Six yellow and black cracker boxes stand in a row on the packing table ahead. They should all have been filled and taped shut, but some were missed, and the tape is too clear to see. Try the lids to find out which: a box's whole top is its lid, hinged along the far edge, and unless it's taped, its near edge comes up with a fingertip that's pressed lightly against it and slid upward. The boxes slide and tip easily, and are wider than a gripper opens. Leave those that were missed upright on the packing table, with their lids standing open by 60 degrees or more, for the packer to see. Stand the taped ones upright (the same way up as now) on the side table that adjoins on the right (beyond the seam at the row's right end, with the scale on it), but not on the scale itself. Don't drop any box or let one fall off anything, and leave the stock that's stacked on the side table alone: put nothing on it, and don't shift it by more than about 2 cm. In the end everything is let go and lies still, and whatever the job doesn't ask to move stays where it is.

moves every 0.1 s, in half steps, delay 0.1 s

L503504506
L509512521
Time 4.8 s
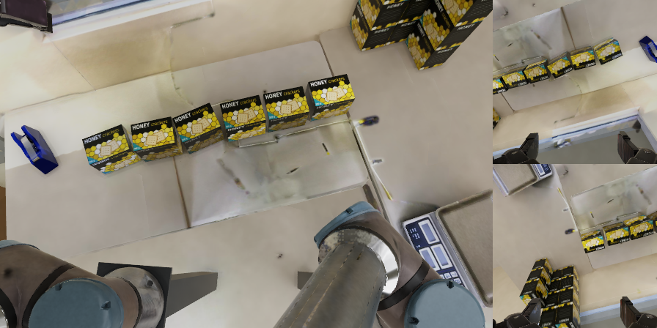C573 R588582319505587549400501509088 L421585321504589546400501507088

L523528547500496500500
L539550579497494500500
L554574609497490500500
L572602636497486500500
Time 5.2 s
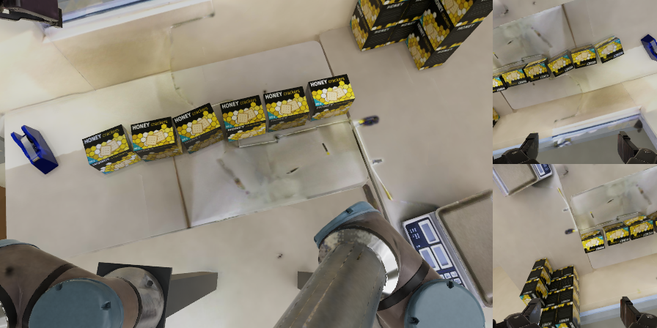C573 R588582319505587549400501509088 L424587326504589546400501506088

L587632655497484500500
L603664668496482501500
L582636629497486500500
L591662629497484500500
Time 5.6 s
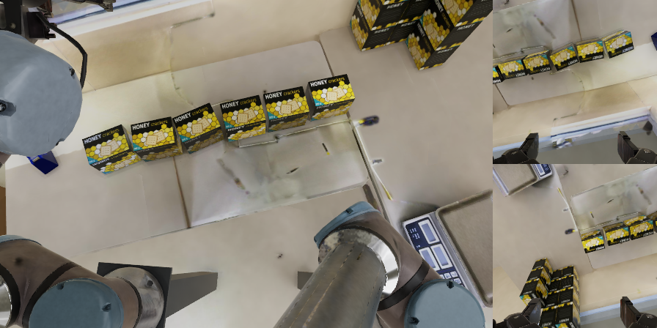C573 R588582319505587549400501509088 L433601343501589545400501500088

L598690628497484500500
L579658599497486500500
L588694601499484501500
L596728594499482501500
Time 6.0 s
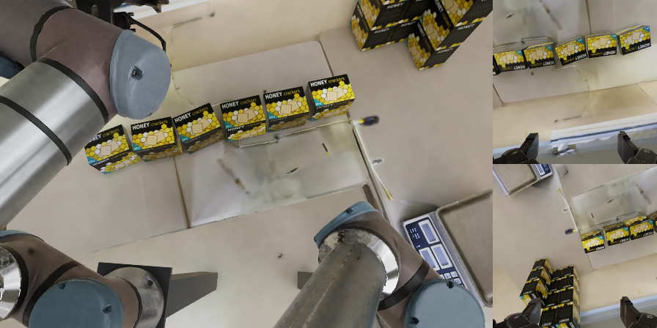C573 R588582319505587549400501509088 L444621358498590544400501494088

L576688571499486501500
L581724564499482501500
L580752548500480503500
L563706534501484501500
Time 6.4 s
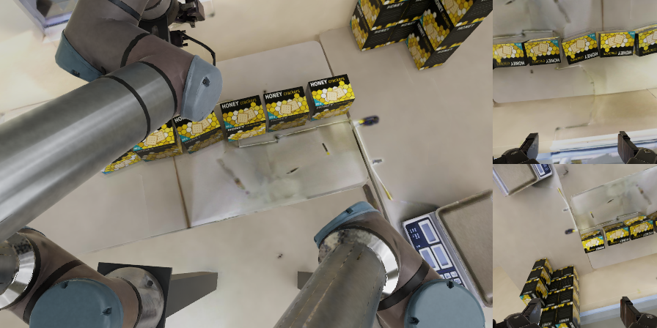C573 R588582319505587549400501509088 L455646368495590543401500487088

L562736518501482501500
L555756500501482501500
L541708494501486501500
L534730478501484501500
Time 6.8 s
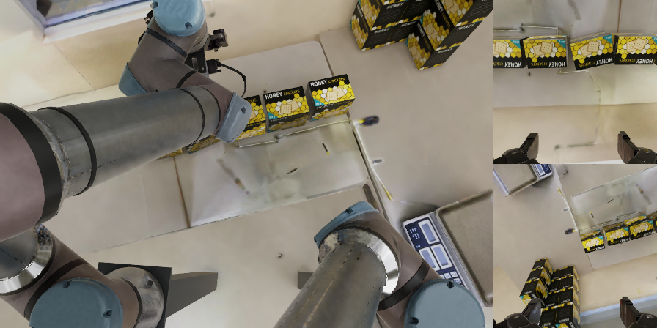C573 R588582319505587549400501509088 L463674372491590543402500479088

L523740458504482502500
L514758439504480502500
L505704445504484502500
L493702432504484502500
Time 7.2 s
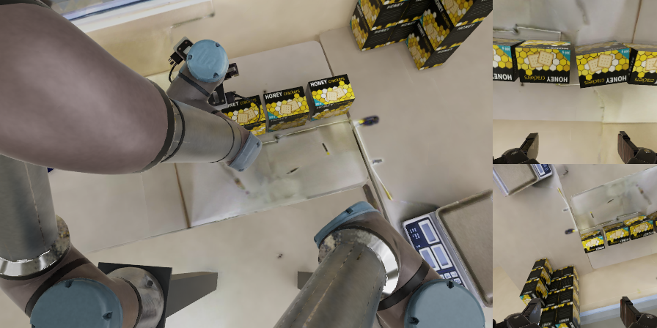C573 R588582319505587549400501509088 L466703368487589543404499472088

L480692422504484502500
L469692410506484503500
L460684403507484502500
L452666401507484502500
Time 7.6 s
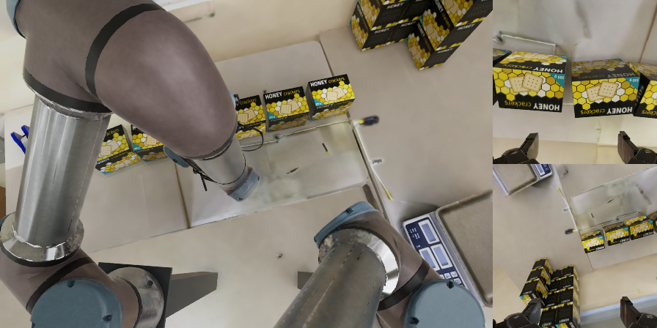C573 R588582319505587549400501509088 L465726359484588544406499466088

L450642407507486502500
L451614417506488500500
L458588433504492502500
L468560450503494500500
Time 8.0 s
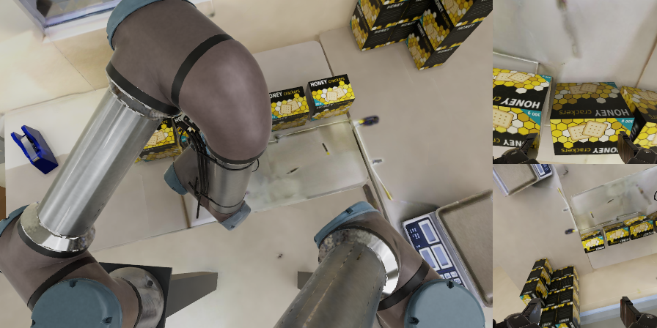C573 R588582319505587549400501509088 L459744348481587545408500460088

L478538468
L488522481
L493512490
L496506493
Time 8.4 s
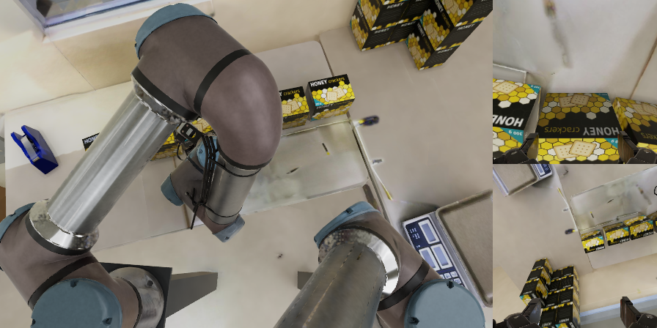C573 R588582319505587549400501509088 L456750344480587546409500459088

L497504497
L497502497
hold
hold
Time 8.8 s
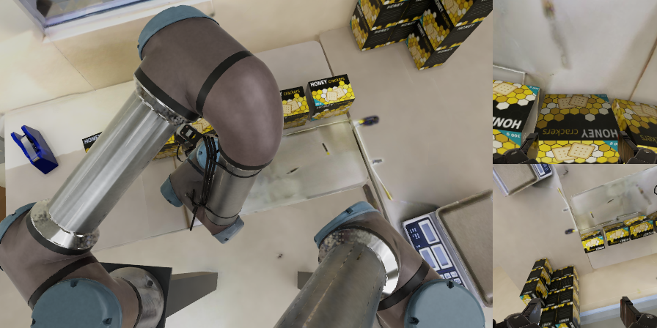C573 R588582319505587549400501509088 L456751343480587546409500459088

R503502503
R511506514
R525514532
R541528552500496500500
R558542575
R570560596500494500500
R581580616500492500500
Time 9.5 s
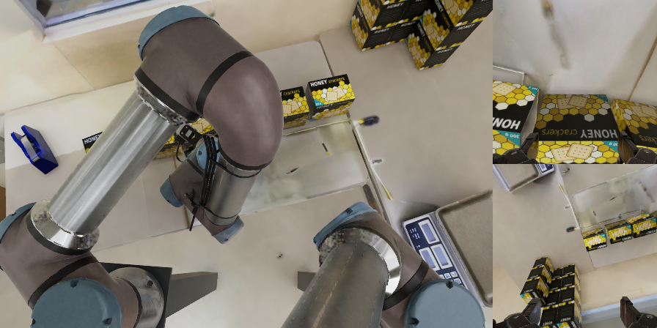C573 R593585324505587549400501508088 L456751343480587545409500459088

R586602636500492500500
R589626653500490500500
R586650664500490500500
R579678674500488500500
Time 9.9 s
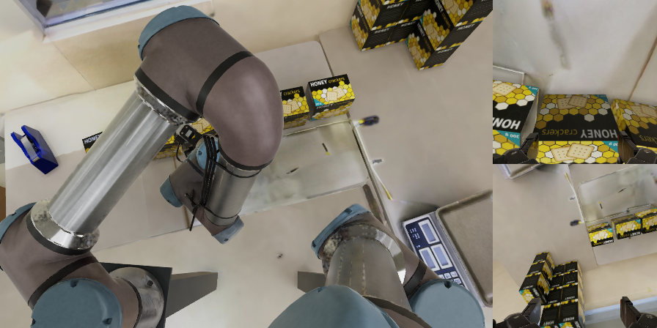C573 R603596340503587549400501505088 L456751343480587545409500459088

R554644634500492500500
R544666635500490500500
R531690636500490500500
R520726645500488500500
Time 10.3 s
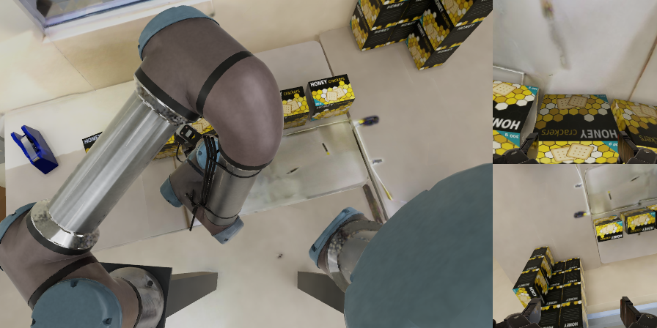C573 R611615358501587549400501501088 L456751343479587545409500459088

R510686615500490500500
R496710612500490500500
R479732606500490500500
R480688580500492500500
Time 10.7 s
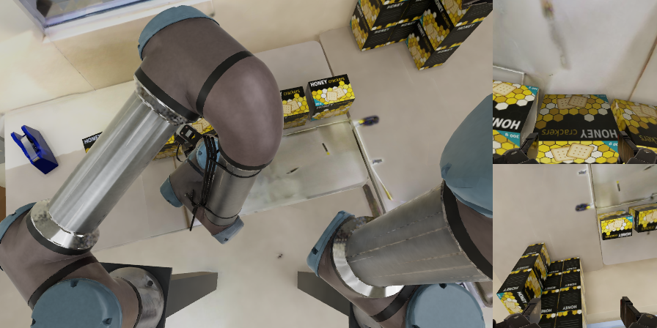C573 R613639374499587549400501496088 L456751343480587545409500459088

R463716577500490500500
R446738565501490501500
R452694549501492501500
R437718541501492501500
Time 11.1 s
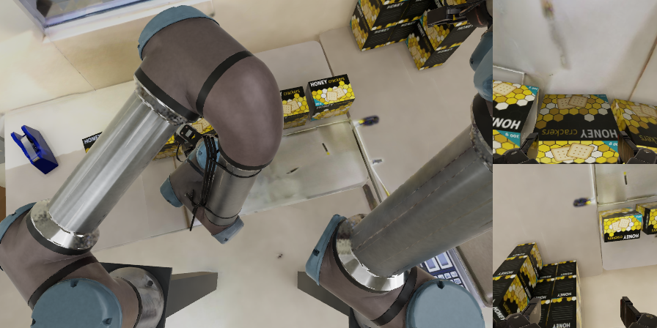C573 R609665384497587550400501492088 L456751343480587545409500459088

R422734528500490500500
R433688517499492501500
R419706505499490501500
R407714490500490500500
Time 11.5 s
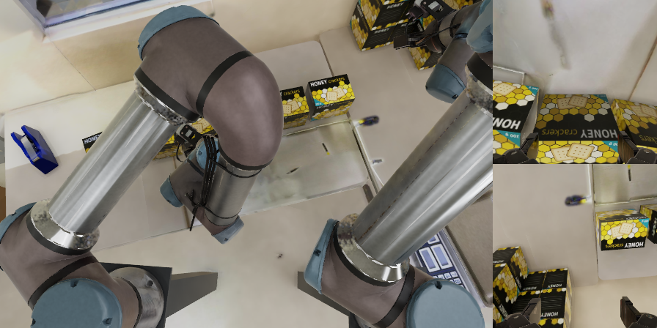C573 R602690388495587550401501488088 L456751343480587545409500459088

R393730475500490500500
R413682476500492500500
R406680463500492500500
R406672451500492500500
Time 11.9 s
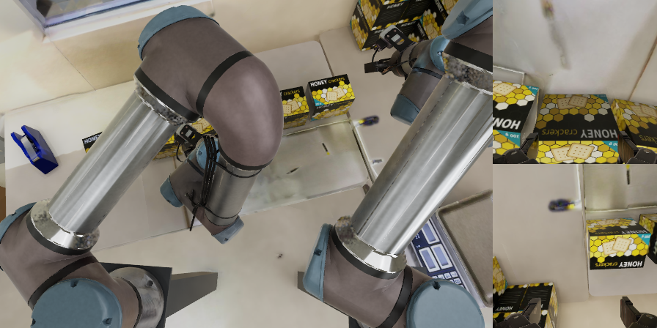C573 R591715387493587549401501485088 L456751343480587545409500459087

R401672440500492500500
R400664433500492500500
R407648432500492500500
R418626435500494500500
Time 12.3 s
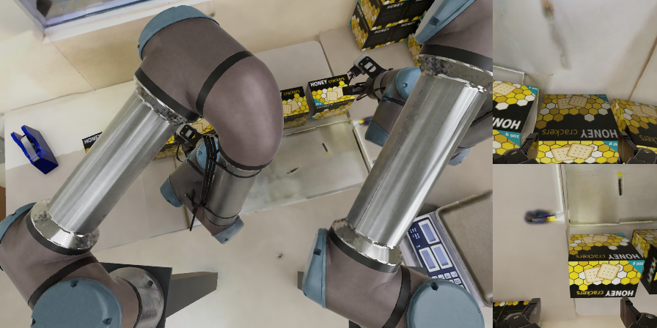C573 R579735381491587549402501481088 L456751343480587545409500459087

R433598442
R451570455
R468544470
R481526483
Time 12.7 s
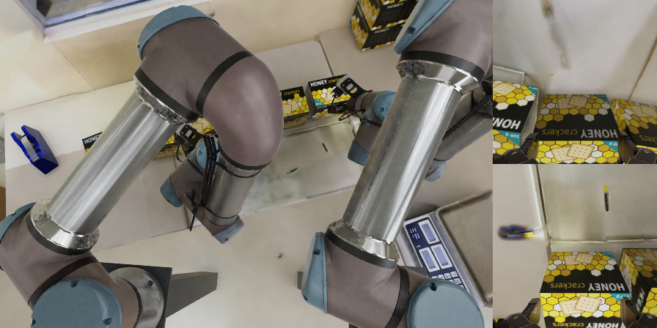C573 R571748374490587549402501479088 L456751343480587545409500459087

R490514490
R494508494
R497506497
R497504497
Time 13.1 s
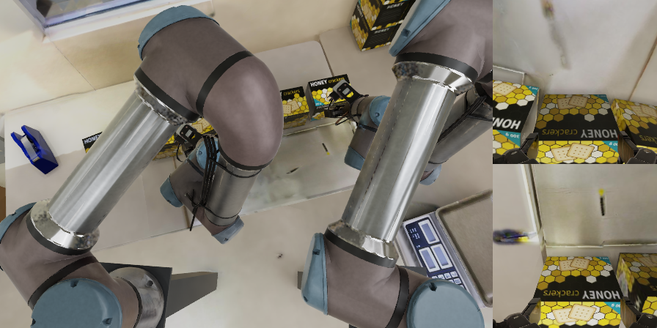C573 R570750372490587549402501479088 L456751343480587545409500459087

hold
hold
hold
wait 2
R501510501500500500460 L500510503500500500460
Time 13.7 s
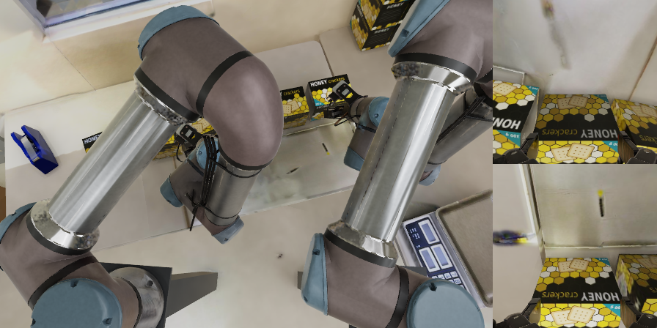C573 R569751372490587549402501479088 L456751343480587545409500459087

R503520503500500500460 L498522504500500500460
R501532504500500500460 L497532506500500500460
R504538507 L494540506
R504542507500500500460 L494544508500500500460
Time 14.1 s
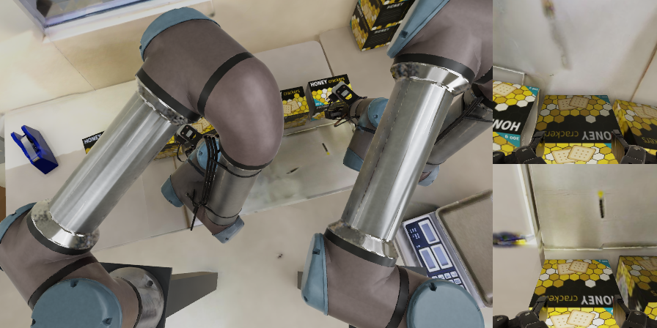C573 R569752372490587549402500479074 L456752344480587546409501459076

R504544507500500500460 L494546508500500500460
R503542509501500501460 L493544510500500500460
R501542513501500501460 L491544514499500501460
R500534520501500501463 L490536518499500501460
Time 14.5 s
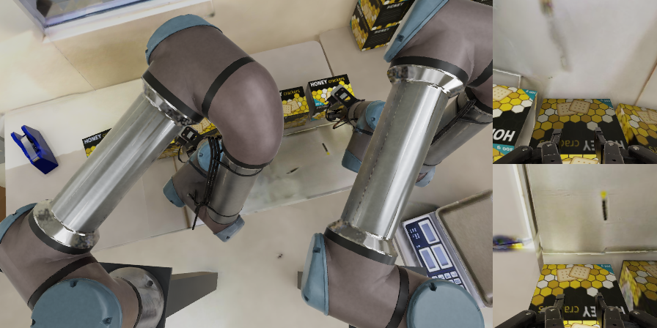C573 R569758373490587549402500479030 L456757345480587546409501459033

R498528527500500500478 L488532522499500501474
R497518531500500500490 L485522525499500501488
R494514534500500500493 L482516528500500500493
R494508534 L482512528
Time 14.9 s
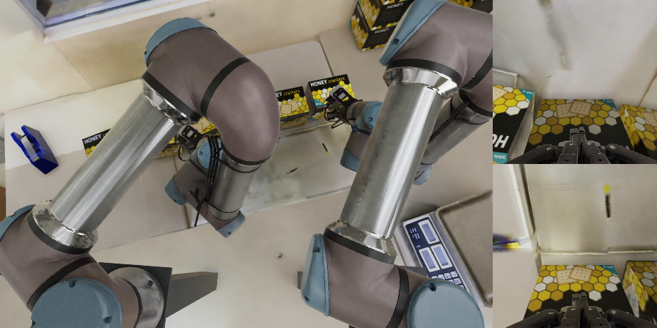C573 R569761375490587549402500479001 L455761348480587546409500459001

R494506534 L482508528
R495496527 L485500525
R497488523 L488494520
R497476517 L491482514
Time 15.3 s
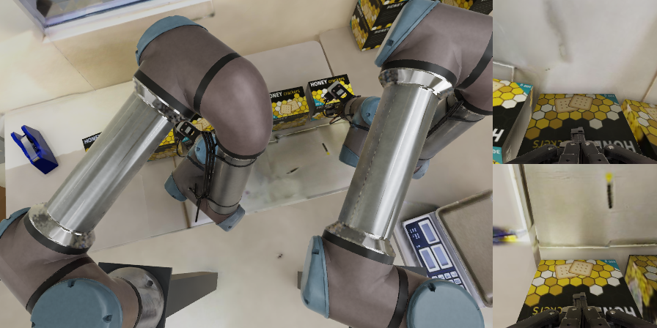C573 R568762379490587549402500479000 L453762351480587546409501459000

R498464516 L494470511
R500458514 L496462510
R500454511 L494458506
R500452511 L494456506
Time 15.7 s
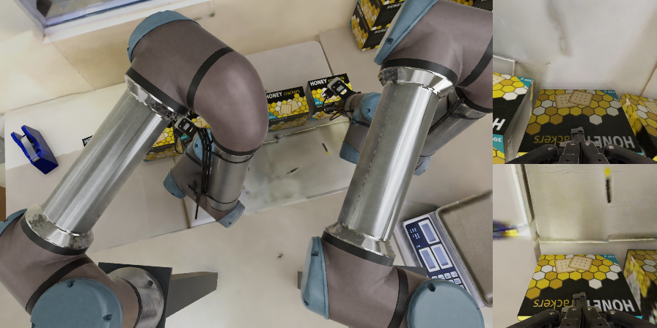C573 R568759380490587549402500479000 L452759353480587546409501459000

R501452510 L494456506
R500452508 L494454506
R500454508 L496454504
R498464507 L497466503
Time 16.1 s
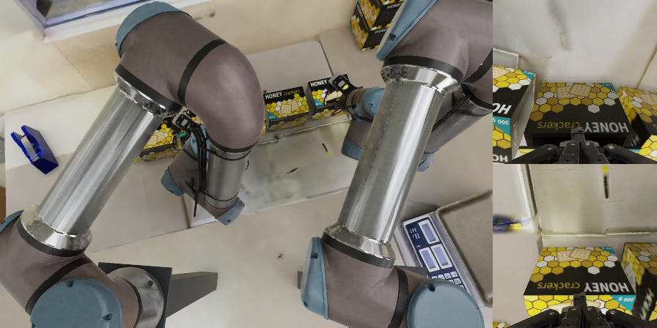C573 R568754381490587549402500479000 L452754353480587546409501459000

R500476506 L497476503
R501484504 L499486501
R501490504 L497494500
R501494504
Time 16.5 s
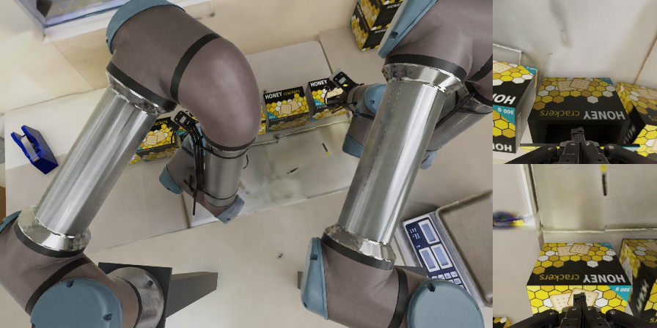C573 R568751382490587549402500479000 L451750354480587546409501459000

R500494503
R501496501
hold
hold
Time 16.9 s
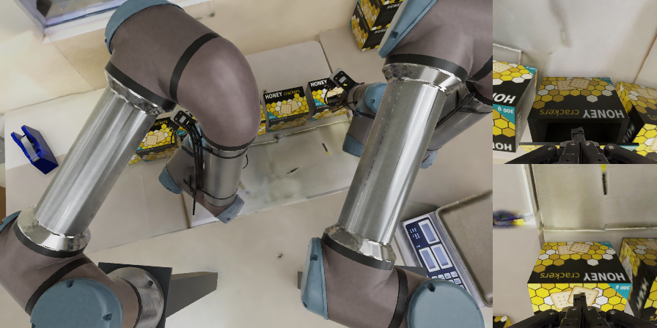C573 R568750382490587549402500479000 L451750354480587546409501459000

hold
hold
hold
hold
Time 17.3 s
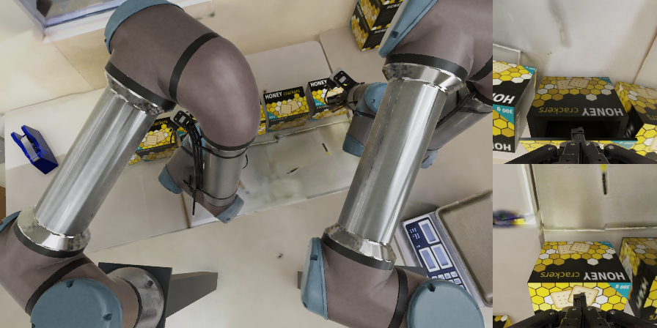C573 R568750382490586549402500479000 L451750354480587546409500459000

R498502510490500498540 L503502497
R495502521482498495540 L504504493
R494502534472498494540 L506506489
R492502541466498491540 L507508485
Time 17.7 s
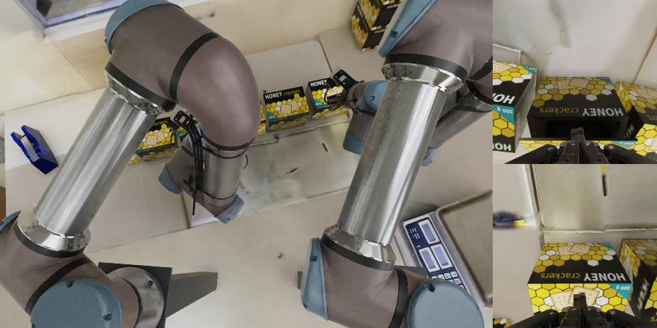C573 R568751383490588546402500479007 L451750354480587546409501459000

R489502544463498491530 L507510482
R491502545462498489514 L507510482
R489500546461496491500 L507512482
R489500546461496491500 L506512483
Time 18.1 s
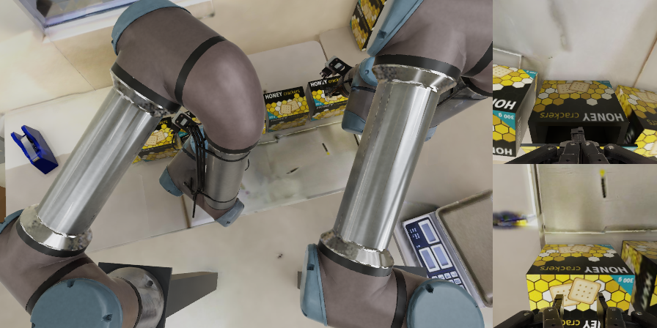C573 R567751387493594534402500478040 L452751352480587546409501459000

R489500546461496491500 L505514485
R489500544461496491500 L505516485
R489500546462498489500 L503520489
R489500546463498491500 L502522493
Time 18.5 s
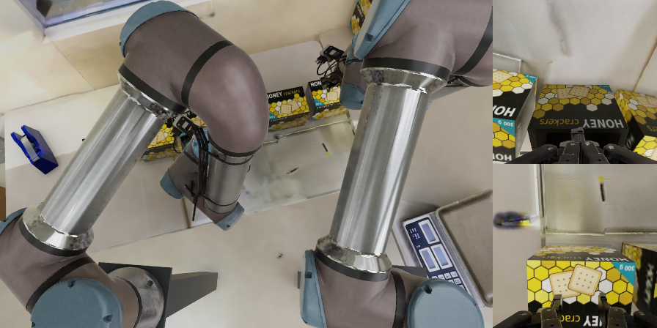C573 R566752393496599516403500476044 L453752350480587546409501459000

R488502545466498491500 L502522496
R489508541466498491500 L501522499
R488508542470498492500 L501520501
R488508542472500494500 L500520503
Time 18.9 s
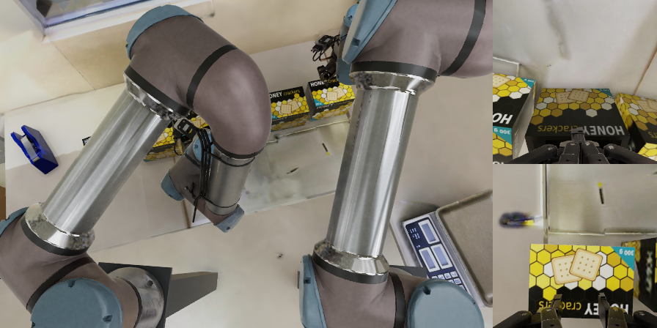C573 R565752399500600501403500476044 L453755349480587546409500459000

R488508542475500494500 L497514508
R488510542475500494500 L494510511
R488512542476500495500 L494504514
R489514541475500494500 L493500515
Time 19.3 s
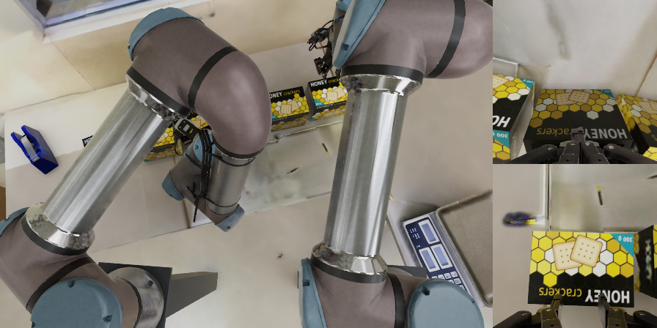C573 R563752404503600490403500475044 L453756350480587546409501459000

R489518538477500494500 L493496515
R489524535477500494500 L493494515
R491532528482500495500 L494490517
R492538524489500497500 L495490518
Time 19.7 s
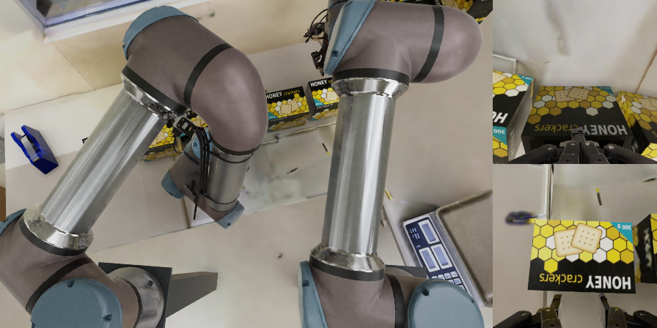C573 R562754409505598481403500475044 L452756352480587546409500459000

R494544514493500498500 L494490517
R496548507 L494488517
R497550503 L495486515
R497552500 L495486515
